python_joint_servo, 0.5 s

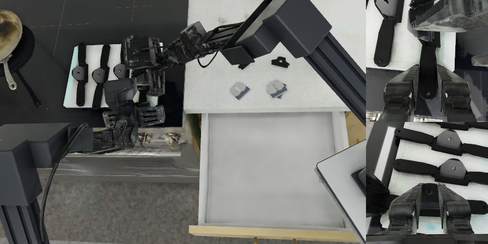R joints 26 55 -8 99 27 -140, 513 50 57, 38 69 -62, 92 -35 19, 23. L joints -30 46 25 -12 -29 8, 447 64 27, 67 -28 -69, -38 -93 0, 24. Camera 2 3 850, 39 -2 -92, -42 -90 -16
right.servo_j([0.448, 0.955, -0.133, 1.731, 0.476, -2.437])
right.gripper.move(0.023)
left.servo_j([-0.524, 0.810, 0.430, -0.205, -0.513, 0.139])
left.gripper.move(0.024)

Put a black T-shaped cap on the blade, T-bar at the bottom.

right.servo_j([0.443, 0.973, -0.136, 1.749, 0.475, -2.453])
right.gripper.move(0.017)
left.servo_j([-0.523, 0.810, 0.430, -0.206, -0.513, 0.139])
left.gripper.move(0.012)
